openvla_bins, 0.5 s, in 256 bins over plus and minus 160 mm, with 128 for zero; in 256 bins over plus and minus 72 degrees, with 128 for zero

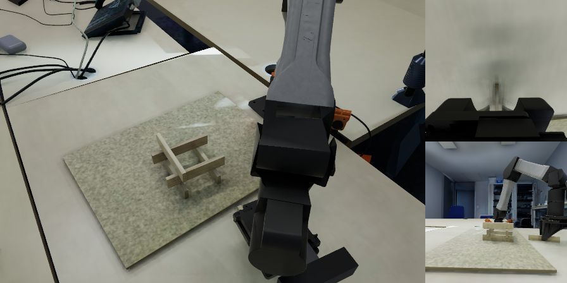R 70 149 539, 2 71 70, -92 30 -27, 29. Camera 496, -1 -73 -68

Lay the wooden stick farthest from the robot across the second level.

128 127 128 128 128 128 97
